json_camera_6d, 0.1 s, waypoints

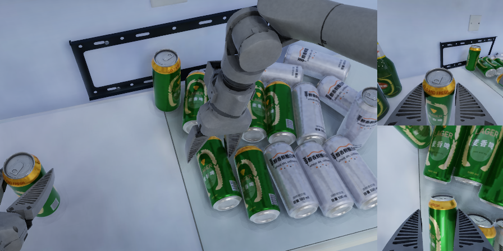R 44 63 912, -17 60 78, 95 -10 28, 84. L -295 91 757, 9 -51 86, 100 8 -6, 74. Camera 826, 0 -58 -82
{"right": {"position": [0.044, 0.063, 0.912], "rotation": [-0.246, -0.792, 0.559, 0.954, -0.098, 0.282], "gripper": 0.084}, "left": {"position": [-0.295, 0.091, 0.757], "rotation": [0.040, -0.857, -0.515, 0.995, 0.080, -0.057], "gripper": 0.074}}

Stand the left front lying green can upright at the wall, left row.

{"right": {"position": [0.046, 0.069, 0.918], "rotation": [-0.246, -0.790, 0.562, 0.956, -0.100, 0.277], "gripper": 0.084}, "left": {"position": [-0.296, 0.090, 0.756], "rotation": [0.033, -0.855, -0.518, 0.994, 0.079, -0.068], "gripper": 0.033}}
